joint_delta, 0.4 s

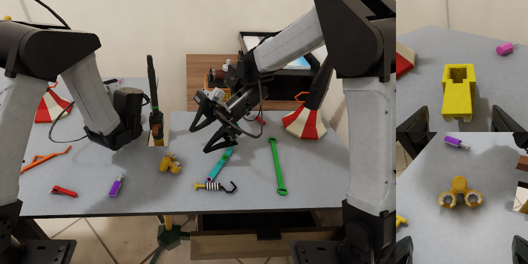R joints 24 120 77 -50 -56 -91, 275 -35 59, -36 75 -55, 91 41 -4, 82. L joints -27 130 47 61 -61 -19, 443 250 31, 80 58 -18, 59 -81 0, 52. Camera -166 -14 465, 75 -2 -66, -1 -100 3

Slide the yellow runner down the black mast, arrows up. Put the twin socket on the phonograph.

R527518465554482510501 L500500500500500500501
